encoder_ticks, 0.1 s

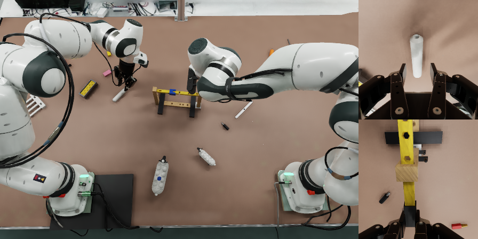R joints 51 18 -1 -114 -11 115 -27, 363 -150 152, -5 -33 -94, 99 -11 -2, 18. L joints -19 37 -10 -102 14 108 5, 470 324 52, -38 32 -87, -66 -76 1, 44. Camera -85 30 1055, 34 0 -94, -1 -100 0
2631,2250,2036,751,1924,3356,1736,18,1837,2464,1936,887,2202,3278,2107,44

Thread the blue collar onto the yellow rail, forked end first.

2633,2253,2036,754,1924,3364,1741,0,1837,2464,1936,887,2202,3278,2106,44
